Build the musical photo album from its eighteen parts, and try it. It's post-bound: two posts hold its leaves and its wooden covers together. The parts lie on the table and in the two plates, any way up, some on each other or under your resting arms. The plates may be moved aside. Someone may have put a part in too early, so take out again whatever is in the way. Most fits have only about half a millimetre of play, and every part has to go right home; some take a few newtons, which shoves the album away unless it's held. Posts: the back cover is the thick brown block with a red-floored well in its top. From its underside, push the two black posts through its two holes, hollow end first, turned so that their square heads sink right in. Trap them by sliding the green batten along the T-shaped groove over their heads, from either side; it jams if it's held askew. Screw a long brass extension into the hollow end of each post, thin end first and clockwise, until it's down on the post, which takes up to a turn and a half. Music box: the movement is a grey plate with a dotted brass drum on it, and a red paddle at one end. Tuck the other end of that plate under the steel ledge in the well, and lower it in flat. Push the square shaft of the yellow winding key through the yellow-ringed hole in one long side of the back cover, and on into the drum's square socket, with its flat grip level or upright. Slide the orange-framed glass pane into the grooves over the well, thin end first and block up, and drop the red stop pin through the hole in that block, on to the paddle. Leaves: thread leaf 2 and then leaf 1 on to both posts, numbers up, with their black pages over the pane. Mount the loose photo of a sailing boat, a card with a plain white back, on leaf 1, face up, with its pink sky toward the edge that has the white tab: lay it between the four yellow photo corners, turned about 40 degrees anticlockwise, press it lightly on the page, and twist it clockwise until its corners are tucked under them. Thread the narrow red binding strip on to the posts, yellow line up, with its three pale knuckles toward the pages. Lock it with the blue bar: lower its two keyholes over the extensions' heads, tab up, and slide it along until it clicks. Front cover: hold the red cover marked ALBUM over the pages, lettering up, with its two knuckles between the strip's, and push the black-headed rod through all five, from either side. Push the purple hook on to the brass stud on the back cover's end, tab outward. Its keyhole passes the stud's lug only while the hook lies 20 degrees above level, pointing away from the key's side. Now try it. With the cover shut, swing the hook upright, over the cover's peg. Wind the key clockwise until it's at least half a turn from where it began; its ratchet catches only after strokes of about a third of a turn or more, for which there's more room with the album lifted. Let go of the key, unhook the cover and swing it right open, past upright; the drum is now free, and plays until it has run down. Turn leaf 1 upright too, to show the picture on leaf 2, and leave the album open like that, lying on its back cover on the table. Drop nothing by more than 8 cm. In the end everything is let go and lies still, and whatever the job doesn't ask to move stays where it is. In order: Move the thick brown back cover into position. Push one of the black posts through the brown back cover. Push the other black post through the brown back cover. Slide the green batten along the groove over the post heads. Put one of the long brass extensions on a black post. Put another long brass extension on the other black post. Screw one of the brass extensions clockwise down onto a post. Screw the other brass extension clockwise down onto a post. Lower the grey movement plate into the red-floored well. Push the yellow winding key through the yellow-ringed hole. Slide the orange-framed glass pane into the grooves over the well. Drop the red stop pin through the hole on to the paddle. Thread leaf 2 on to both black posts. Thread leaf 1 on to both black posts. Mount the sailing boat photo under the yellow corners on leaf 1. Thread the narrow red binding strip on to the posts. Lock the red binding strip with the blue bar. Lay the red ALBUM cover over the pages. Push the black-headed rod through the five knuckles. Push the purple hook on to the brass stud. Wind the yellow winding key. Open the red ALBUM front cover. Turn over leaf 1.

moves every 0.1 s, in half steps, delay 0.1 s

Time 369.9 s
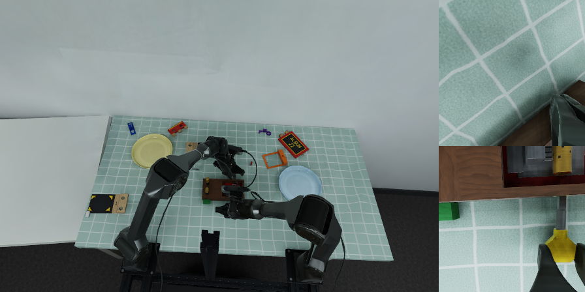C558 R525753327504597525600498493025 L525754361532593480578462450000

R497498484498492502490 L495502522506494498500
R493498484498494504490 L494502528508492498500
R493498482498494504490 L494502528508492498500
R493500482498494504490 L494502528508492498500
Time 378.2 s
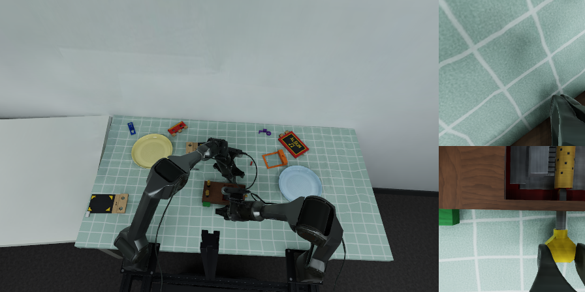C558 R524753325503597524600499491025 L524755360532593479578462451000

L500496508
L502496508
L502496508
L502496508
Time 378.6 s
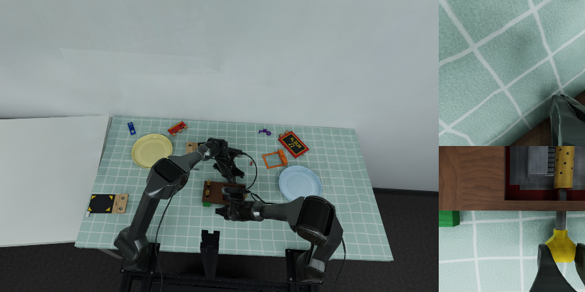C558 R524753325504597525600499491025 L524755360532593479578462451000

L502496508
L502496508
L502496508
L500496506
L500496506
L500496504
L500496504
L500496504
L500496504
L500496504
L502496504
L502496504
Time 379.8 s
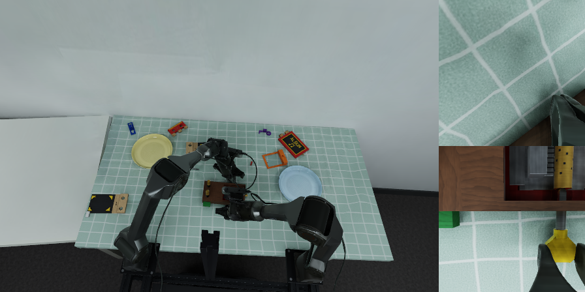C558 R524752325504597525600498491025 L524755360532592479578462451000

L502496504
L500496504
L500498504
L502498498
L502498494
L501498492
L502496494
L504494494
L504494494
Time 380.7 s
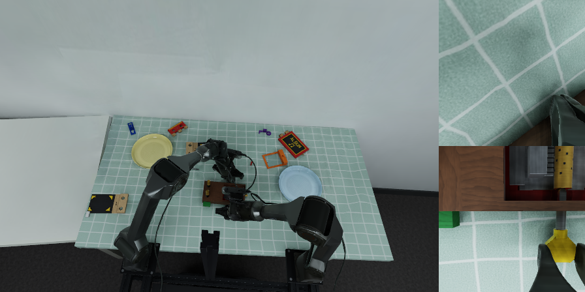C558 R524752325504597525600498491025 L524756359532592479579462451000

L506494496
L506494498
L506494496
L506494496
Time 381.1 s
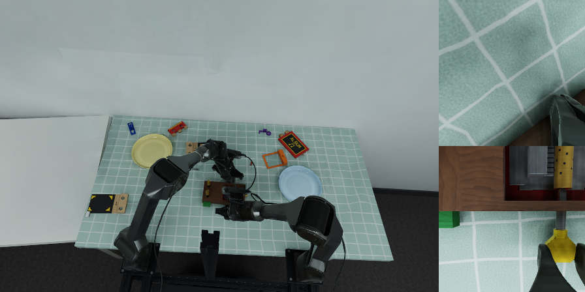C558 R524752325504597525600498491025 L524756359532592479579462452000

L506494498
L506494496
L506494496
L508494496
L506494496
L506494498
L506494498
L506494498
L506494498
R500500502 L506494496
R500500504 L506494498
R498500506 L506496498
R498500506500502500490 L504498498
R499498508 L504498498
R499498510 L504498498
R499498510 L504498498
R497498512500504500490 L504498498
R497496510 L502498498
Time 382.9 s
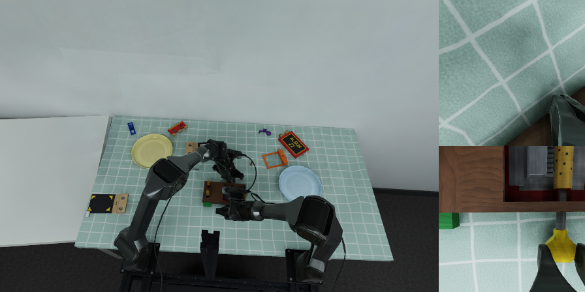C558 R525753325504597525600498491025 L524755359532592480578462451000

R497496510
R496496506
R496496506
R496496506
R496496506
R496496506
R496496506
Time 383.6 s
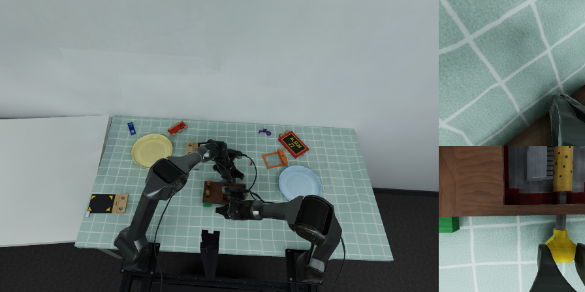C558 R525753326505597525599497490025 L524755359532592480578462451000

R496496504
R496498502
R496498502
R496498502
R496498502
R496498500
R496498500
R496498500
R496498500
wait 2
R498498504
R498498506
R499498508 L500500498498500500500
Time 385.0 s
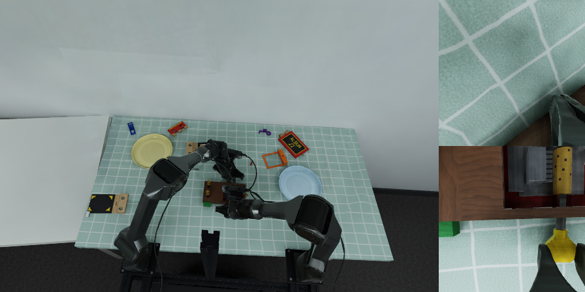C558 R525753327505597525599497489025 L524755359533592480578462451000

R499500510502498502490
R501500510 L500500496
R501500510 L500500494
R501500512 L500500494
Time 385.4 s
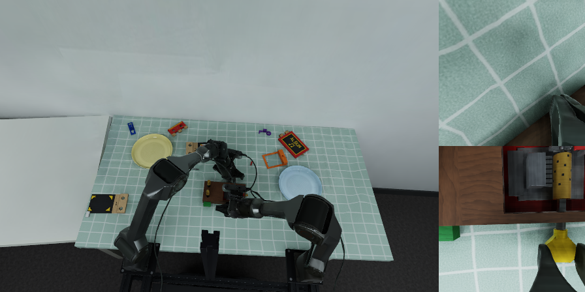C558 R525752327505597525599498489025 L524755359533592480578462451000

R501500512 L498500492
R499500514 L498502492
R499500514 L498502492
R497500514 L497504490
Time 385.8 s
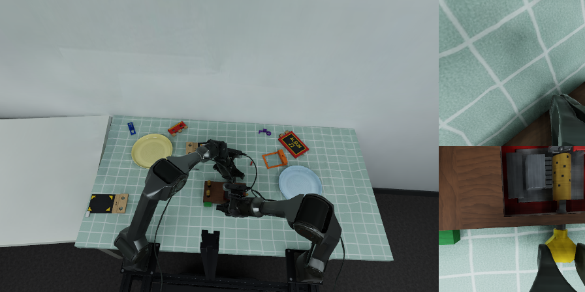C558 R526753328506597525599497489025 L525755359533592481578462451000

R497500514 L497504490
R497500512 L495504488
R497498512 L495506488494502502500
R497500512 L495506488494502502500
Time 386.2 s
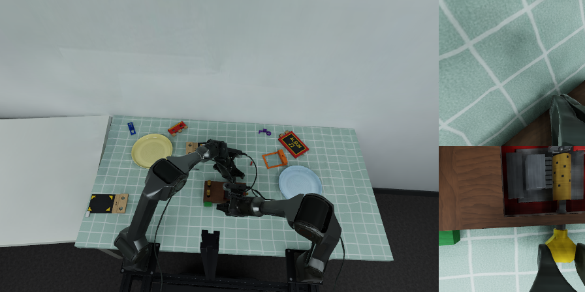C558 R526753329506597524599497490025 L525755360533592482578462451000

R497500512 L495506488494502502500
R497500512 L495506486494502502500
R497500512 L495506488494502502500
R497500512 L495504488494502502500
R497500510 L497504488494502502500
R497498508 L497506486494502502500
R496498506 L497506484494502504500
R498500506 L497506484494502504500
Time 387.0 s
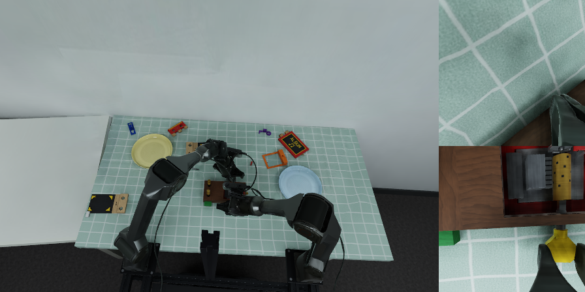C558 R526753329506597524599497490025 L525754360534592482578462451000

R498500506 L497506484494502504500
R496498506 L497506484494502502500
R496498506 L497506484494502502500
R498500504 L497506484494502504500
R498498504 L497506484494502504500
R496498504 L497506482494502504500
R498498504 L497506482494502504500
R498498504 L497506482494502504500
R498498506502498502490 L497506482494502504500
R499498508 L497506482494504504500
R501498510502496502490 L497506482494504502500
R501498512 L497506480494504502500
R501498512 L497506478494504502500
R501498512502496502490 L497506476494502502500
R499498512 L496508474492504504500
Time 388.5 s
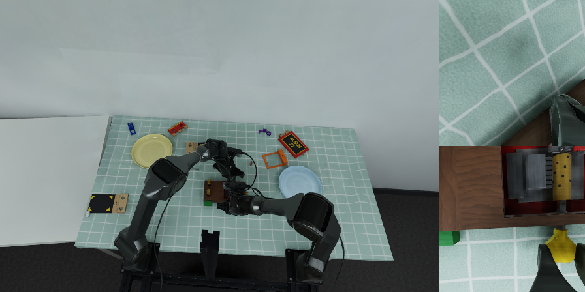C558 R526753330506597524600496491025 L525754361534592483578462451000

R499498512 L496508470492504504500
R499498510 L496508470492504504500
R499498510 L496508470492504504500
R497498508 L496508470490504505500
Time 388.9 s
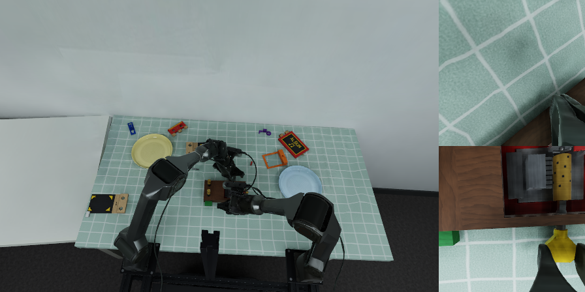C558 R526753330506597524600496492025 L525754361534593484579462451000

R497498508 L496508468490504505500
R497498508 L496508468490506505500
R497498508 L496508468490506505500
R497498508 L496508468490506505500
R497498508 L496508470490504505500
R497498508 L496508470490504505500
R497498508 L496508470490504505500
R497498508 L496508470490504505500
R497498508 L496508470492506504500
R497496508 L496508472492504504500
R497496508 L496508472492504504500
R497498508 L496508470492504504500
R497498508 L496508472492506504500
R497496508 L496508472492506504500
R497496508 L496508472490506505500
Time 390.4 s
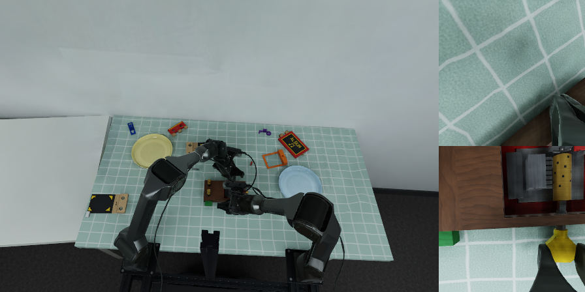C558 R526753330506597524600496493025 L525754361535593485579462451000

R499498510502496504490 L498508472490506505500
R501498510502492504490 L496508472490506505500
R501498510502490504490 L496508472490506505500
R501496510502490504490 L496508472490506505500
R501498512502492504490 L496508472490504505500
R501498512502492504490 L498508472490504505500
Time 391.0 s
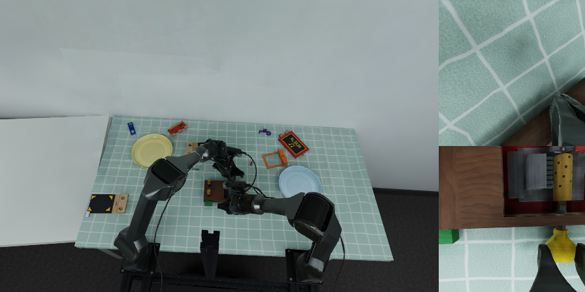C558 R527753331505597524600496495025 L525754361535593485579462451000

R501498514502494504490 L496508472490506505500
R499498514504498504490 L496508472490506505500
R499498514504496504490 L498508472490506505500
R499498516504496504490 L498508472490506505500
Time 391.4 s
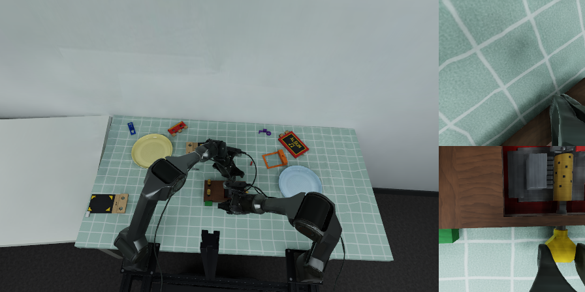C558 R527753331505597524600496495025 L525754361535593485579462451000

R499498516504494504490 L496508470490506505500
R499498516504494504490 L498508472490506505500
R499496516504494504490 L498508470490506505500
R499496516504494504490 L498508470490506505500
R499496516504494504490 L498508470490506505500
R499496516504494504490 L498508470490506505500
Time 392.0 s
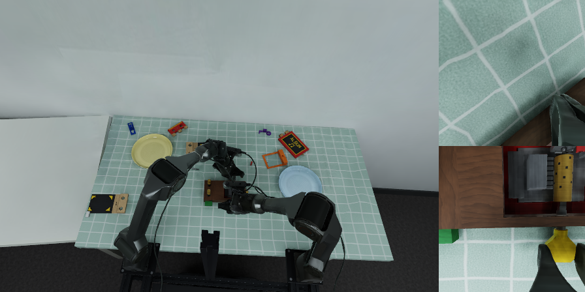C558 R527753331504597524600496496025 L525754361535593485579463451000

R499496516504494504490 L498508470490506505500
R499496514504496504490 L498508470490506505500
R499496514504496504490 L498508470490506505500
R499496514504496504490 L498508470490506505500
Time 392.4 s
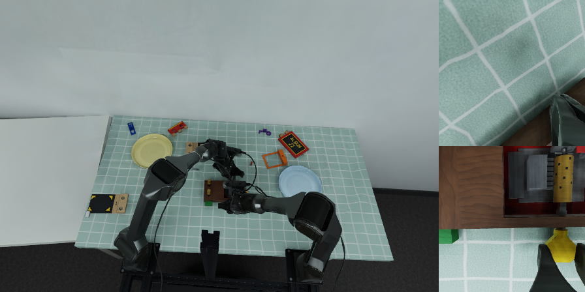C558 R527753331504597524600496497025 L525754361534593485579463451000

R499496514504496504490 L498508470490506505500
R499496512504496504490 L498508470490506505500
R499496512504496504490 L498508470490506505500
R499496512504496504490 L498508470490506505500
R499496510504496502490 L498508470490506505500
R499496508 L498508470490506505500
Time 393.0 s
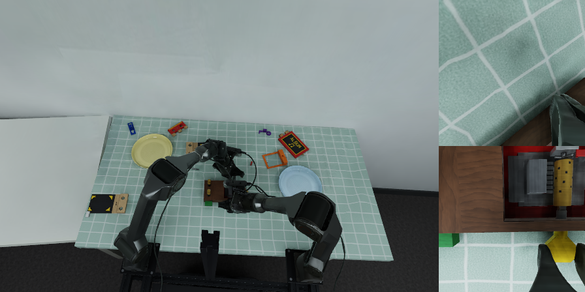C558 R527753332503597524600497496025 L525754361534593485579463451000

R499496508 L498510470490506505500
R499496508 L498510470490506505500
R499496508 L498508470490506505500
R499496508 L498508470490506505500
R499496508 L498508470490506505500
R499496508 L498510470490506505500
R499496508 L498508470490506505500
R499496508 L498508470490506505500
R499496508 L498508470490506505500
R498498506 L497508478492504502500
R498498504502496502490 L497506486492504502500
R498498504502498500490 L498506494494504502500
R500498502 L498504500
R500498500500498500490 L499504508496502502500
L499502516500500500500
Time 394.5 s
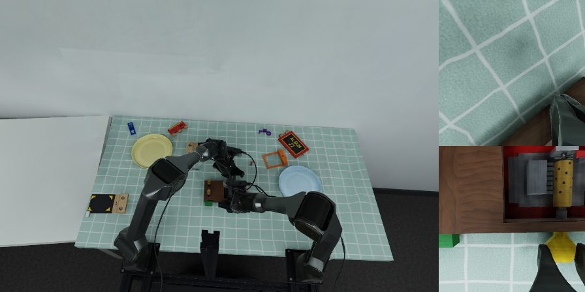C558 R527753332504597524600497497025 L525754361534593483579462451000

L499496520
L500490526
L498468528
L494450532504494498500
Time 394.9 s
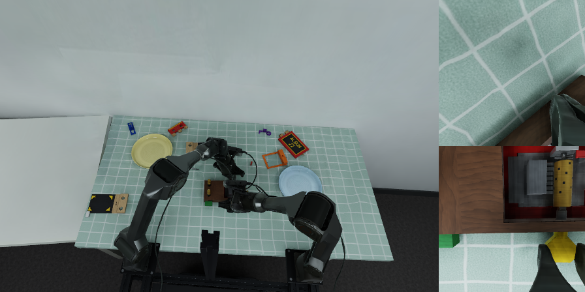C558 R527753332504597524600497497025 L525753361533592481578462450000

R498500498500500500514 L482438525504490498500
R498500498500500500508 L473430522506484496500
R498500496 L459426513508478494500
R501504490 L449430511508472494500
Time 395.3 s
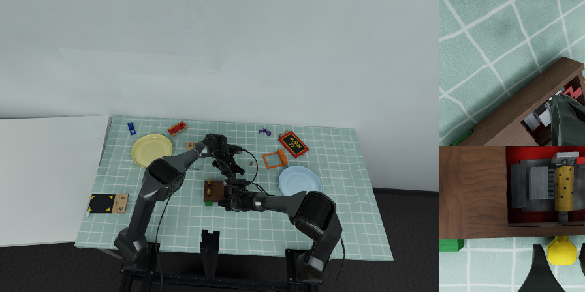C558 R526752334503597525600498497034 L523745357532592477579460453000

R503506488 L447438513508470494500
R503490484 L444446509507464492500
R503476480 L440452502507460490500
R503462478 L438454500507458490500
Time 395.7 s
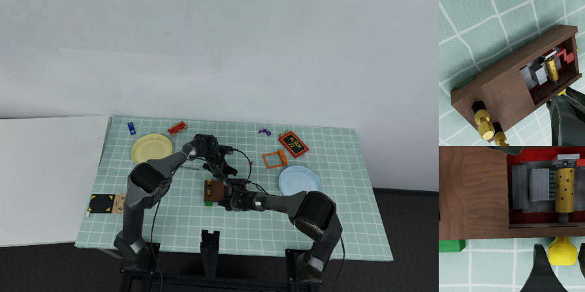C558 R526752334502597525600498497033 L514736350534591477583460462000

R503472478 L461466520509466491500
R508470503 L457476519509462491500
R514464529496496498500 L449482511507454492500
R514466529496496498500 L453486515507458492500
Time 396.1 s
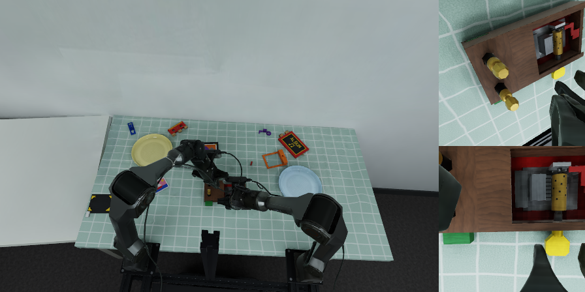C558 R526745336502597526600499498033 L504732342538590480588458478000

R522472539494496498500 L461490524508458494500
R529480548494496498500 L466498532508458494500
R534482562494494498500 L464502532506456494500
R525490541494494498500 L472500538510464493500
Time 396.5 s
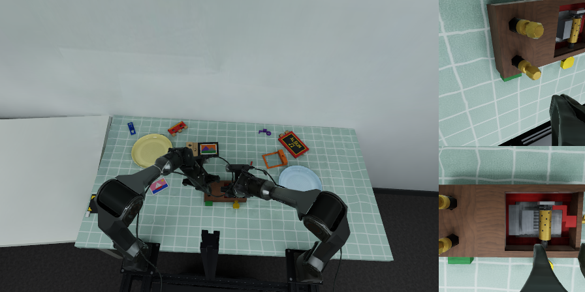C558 R529740345500597526600500500033 L499732338541589482590457493000

R528496538494492498500 L477502544510464495500
R535500542492492499500 L477508548508462498500
R541500554492492499500 L473512548506458498500
R530502534492494499500 L477508550508464498500
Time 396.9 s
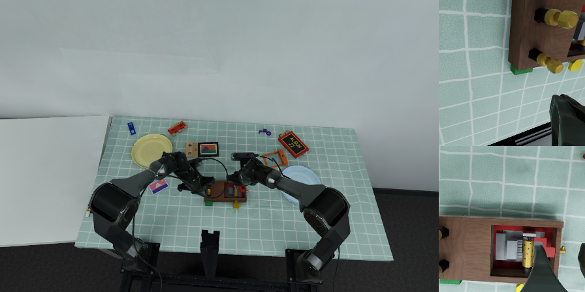C558 R534737355498596526600500504033 L495735336543589484590458507000

R534506532492494499500 L477510554510464497500
R542508537492492499500 L478514560508462498500
R551506549494490498500 L476520562506458500500
R536508532494492498500 L480514559508464500500
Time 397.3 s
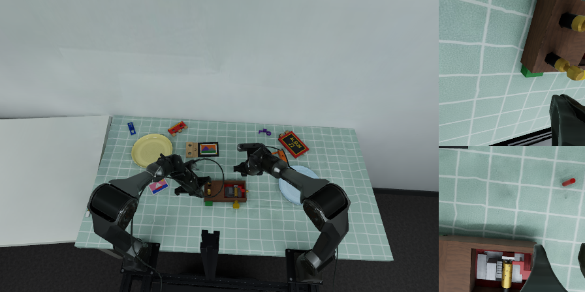C558 R541736365498597526600500508033 L492738337544589486589458520000

R538510528494492500500 L480522563506464502500
R546514531494492500500 L478530567504462504500
R557514539494492500500 L474538572502460504500
R540512528494494500500 L476528566506466504500
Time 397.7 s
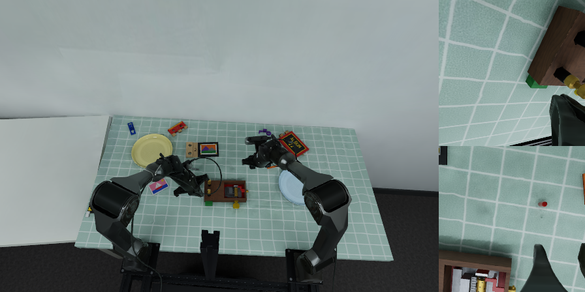C558 R549736373497597526599500512033 L491741339545589489586461533000

R540514526494492500500 L480530561508470501500
R548518525494492500500 L484532561508474501500
R560520530496490502500 L484540563508474503500
R543518519496494502500 L484530559510478503500
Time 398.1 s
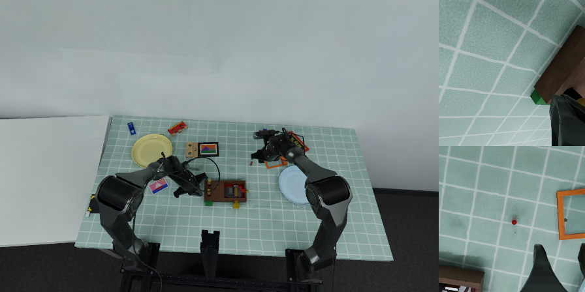C558 R558737380497597526599499516033 L490747342545589490582464544000

R543520519496492502500 L487526555512482503500
R548522525498492502500 L489524551514486501500
R556524529498492502500 L489526547514488503500
R539518520498494502500 L487520547514490503500
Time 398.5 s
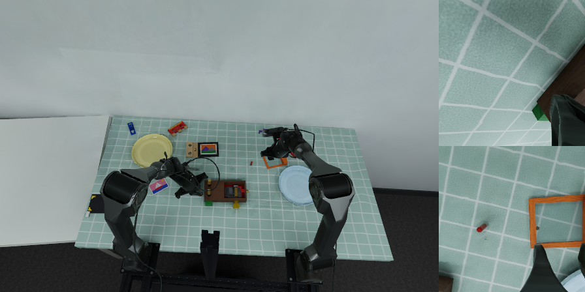C558 R570740385496597525598498520033 L490751343545589491580464548000

R531518514 L489516545514490503500
R527518510500496504500 L491514545514490503500
R527518510500496504500 L493514543514490503500
R516516507 L491512543512492503500
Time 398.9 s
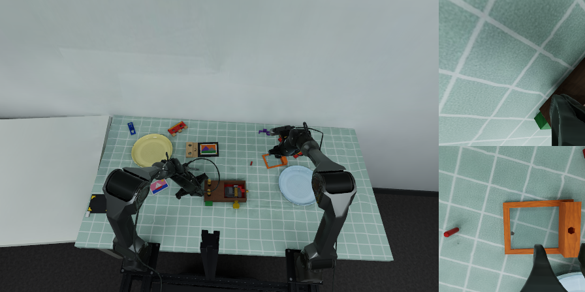C558 R577742388496597525597498522033 L491753344545589492580464548000

R510514505 L491508543512492503500
R508512505500498504500 L493506543512492503500
R508512505 L495504544514492501500
R502512504 L493502547514490501500
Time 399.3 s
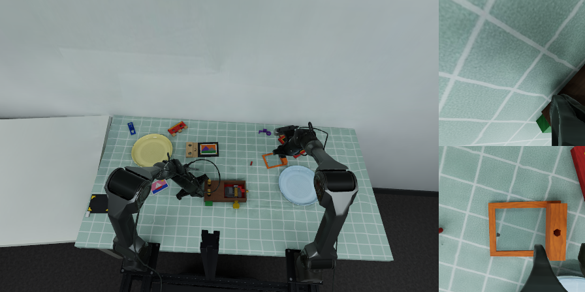C558 R581743389496597525597498524033 L491754343544589491580465548000

R500512502 L493502547514490501500
R500512502498498502500 L493502547514490503500
R500510500 L491502547514490503500
R498510500 L491500549514490503500
